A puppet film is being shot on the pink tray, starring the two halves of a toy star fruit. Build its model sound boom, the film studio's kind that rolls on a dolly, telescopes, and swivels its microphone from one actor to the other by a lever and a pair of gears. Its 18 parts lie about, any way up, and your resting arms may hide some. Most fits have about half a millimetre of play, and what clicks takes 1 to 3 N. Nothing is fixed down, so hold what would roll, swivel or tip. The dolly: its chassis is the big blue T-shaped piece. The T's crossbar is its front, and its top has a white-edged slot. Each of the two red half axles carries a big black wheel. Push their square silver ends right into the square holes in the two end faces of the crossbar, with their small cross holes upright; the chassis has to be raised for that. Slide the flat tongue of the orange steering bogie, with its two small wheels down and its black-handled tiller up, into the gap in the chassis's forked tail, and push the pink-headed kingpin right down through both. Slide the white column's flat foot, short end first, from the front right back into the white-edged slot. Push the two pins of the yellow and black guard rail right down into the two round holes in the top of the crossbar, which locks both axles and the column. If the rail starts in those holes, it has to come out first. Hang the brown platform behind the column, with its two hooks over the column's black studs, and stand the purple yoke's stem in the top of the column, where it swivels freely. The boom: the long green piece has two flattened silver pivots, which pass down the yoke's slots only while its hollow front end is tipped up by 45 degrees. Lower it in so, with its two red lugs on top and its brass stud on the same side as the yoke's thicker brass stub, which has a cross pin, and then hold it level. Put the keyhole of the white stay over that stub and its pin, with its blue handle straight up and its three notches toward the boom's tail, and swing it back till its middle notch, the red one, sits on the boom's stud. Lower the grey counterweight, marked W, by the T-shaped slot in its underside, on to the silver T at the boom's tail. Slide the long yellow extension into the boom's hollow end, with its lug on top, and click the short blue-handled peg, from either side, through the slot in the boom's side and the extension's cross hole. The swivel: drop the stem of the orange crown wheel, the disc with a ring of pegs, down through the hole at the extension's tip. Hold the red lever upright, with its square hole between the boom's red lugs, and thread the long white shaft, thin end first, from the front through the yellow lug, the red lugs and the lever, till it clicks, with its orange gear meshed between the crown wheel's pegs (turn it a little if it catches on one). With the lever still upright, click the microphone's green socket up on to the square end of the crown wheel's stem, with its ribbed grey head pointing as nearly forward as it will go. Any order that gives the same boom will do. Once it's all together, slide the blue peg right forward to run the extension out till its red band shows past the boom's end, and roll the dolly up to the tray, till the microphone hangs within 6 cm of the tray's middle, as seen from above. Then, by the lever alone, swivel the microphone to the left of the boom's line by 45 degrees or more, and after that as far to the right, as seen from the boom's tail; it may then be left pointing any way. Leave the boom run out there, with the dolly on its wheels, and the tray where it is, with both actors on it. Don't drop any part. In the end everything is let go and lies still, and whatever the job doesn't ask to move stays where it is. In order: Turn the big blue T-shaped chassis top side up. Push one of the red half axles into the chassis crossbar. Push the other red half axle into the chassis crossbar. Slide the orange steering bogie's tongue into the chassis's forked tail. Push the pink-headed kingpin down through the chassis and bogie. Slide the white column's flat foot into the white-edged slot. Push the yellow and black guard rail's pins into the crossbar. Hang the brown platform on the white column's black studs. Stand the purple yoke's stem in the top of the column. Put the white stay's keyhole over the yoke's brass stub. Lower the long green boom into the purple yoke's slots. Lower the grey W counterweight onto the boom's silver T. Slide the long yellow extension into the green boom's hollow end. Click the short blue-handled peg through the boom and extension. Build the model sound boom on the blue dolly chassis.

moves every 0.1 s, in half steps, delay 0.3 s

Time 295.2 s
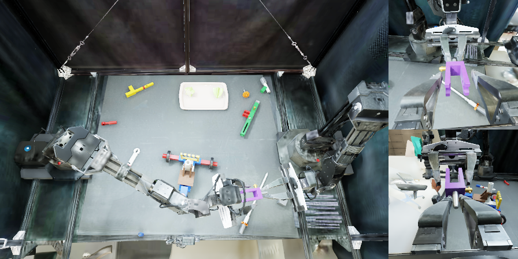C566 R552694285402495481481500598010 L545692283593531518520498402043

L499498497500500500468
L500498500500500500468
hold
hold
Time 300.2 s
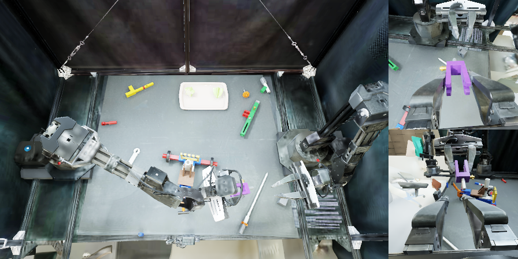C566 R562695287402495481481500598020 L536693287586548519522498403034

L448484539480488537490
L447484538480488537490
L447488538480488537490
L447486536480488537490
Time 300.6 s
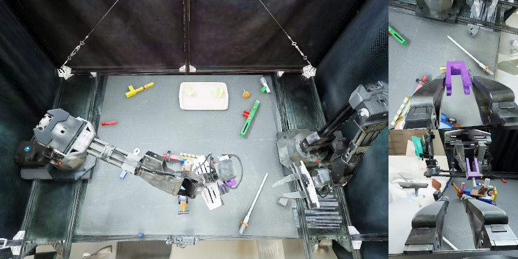C566 R562695287402495481481500598020 L526694294569569519531496405034

L447486536482488538490
L446486533482490538490
L446490533482490538490
L447498536483488540490
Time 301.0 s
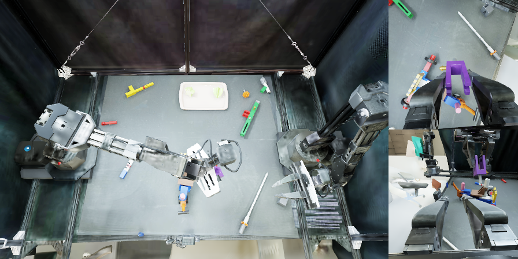C566 R562695287402495481481500598020 L515693301547587515540494408034

L449506537484490541490
L450510535484490541490
L453514532485490539490
L466512522488494528490
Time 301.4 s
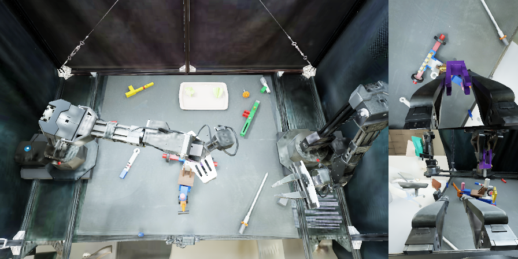C566 R562695287402495481481500598020 L505690306526596508547494412034

L472514519491496520490
L477516514494498515490
L478516515494498513490
L481516514495498511490
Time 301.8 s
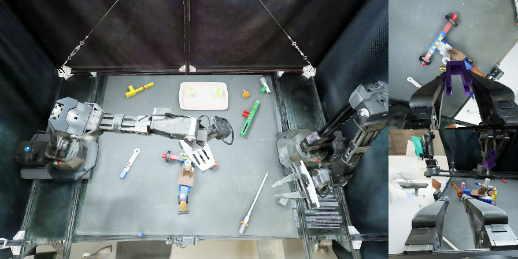C566 R562695287402495481481500598020 L498690311507600501552497415034

L486516513497498507490
L487520510
L489516506
L491516507
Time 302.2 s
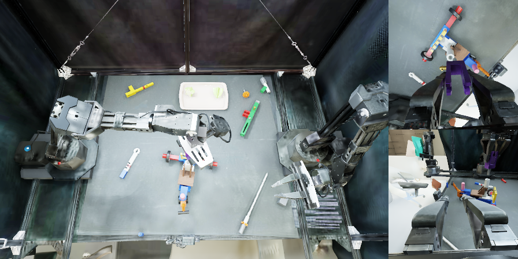C566 R562695287402495481481500598020 L495691313501600499553498415034

L493512506
L494506504
L496502505
L496500505
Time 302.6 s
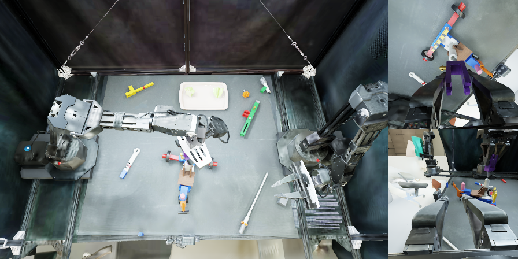C566 R562695287402495481481500598020 L494694313500600498553499415034

L496500505
L496500505
L497498503
hold
hold
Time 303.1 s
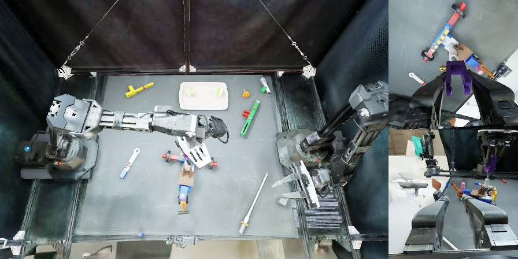C566 R562695287402495481481500598020 L494695313500600498553499415034

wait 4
L499500497499500502490
L497502497498500506490
L499502497498500506490
L503504499
L504508500
